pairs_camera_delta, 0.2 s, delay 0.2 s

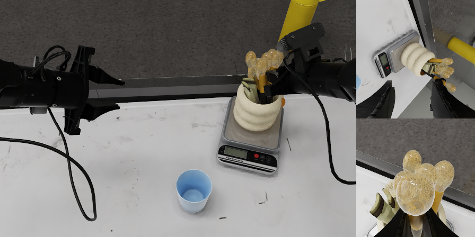R 202 -93 698, -36 -19 91, 88 -39 27, 13. L -115 -45 596, 65 1 76, 23 -96 -19, 36. Camera 717, 0 -59 -81

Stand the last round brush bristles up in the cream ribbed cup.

R: position x=-7 y=+17 z=+16 rotation rx=-1.2 ry=-1.4 rz=-1.0 grip=-4 | L: rotation rx=+0.1 ry=+0.0 rz=+0.1 grip=+1
